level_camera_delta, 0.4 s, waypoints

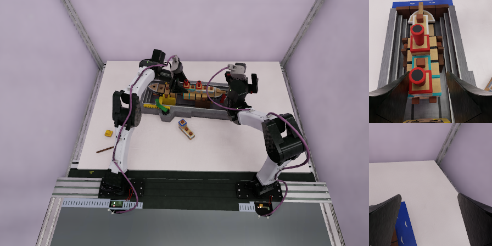R 283 721 632, 48 -3 87, 81 -36 -46, 85. L 1 792 643, 96 26 -15, -16 3 -99, 54. Camera 935, -1 88 48, 100 2 0

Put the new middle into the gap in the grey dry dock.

R500500500500500500501 L485516511499496502500
